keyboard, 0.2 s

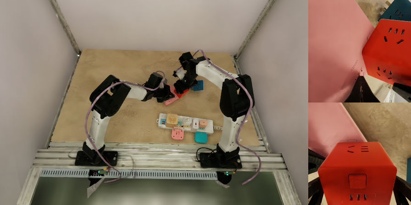R 184 760 540, -9 99 14, 82 0 58, 75. L 132 797 516, 80 56 20, 57 -82 2, 0. Camera 838, 2 86 51, 100 -2 0

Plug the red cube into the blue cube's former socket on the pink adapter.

L> d1 s1
